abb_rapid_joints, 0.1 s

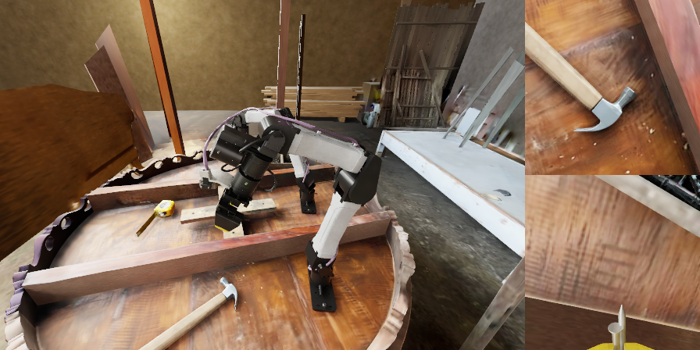R joints -28 115 107 -79 2 29, 346 -415 139, 3 -5 -100, -84 -54 0, 3. L joints 13 77 97 -82 5 12, 277 270 305, 48 1 -88, -1 -100 -1, 94. Camera 149 713 663, 7 -87 -48, -100 -8 0
T_ROB_R: MoveAbsJ [-28.2,115.5,106.8,-78.6,1.6,29.3], vmax, fine, tool0;
T_ROB_R: g_MoveTo 3.4;
T_ROB_L: MoveAbsJ [12.6,76.6,96.7,-82.2,5.5,11.9], vmax, fine, tool0;
T_ROB_L: g_MoveTo 94.4;

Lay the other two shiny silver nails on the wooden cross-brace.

T_ROB_R: MoveAbsJ [-12.1,116.8,105.0,-76.7,1.6,32.3], vmax, fine, tool0;
T_ROB_R: g_MoveTo 0.0;
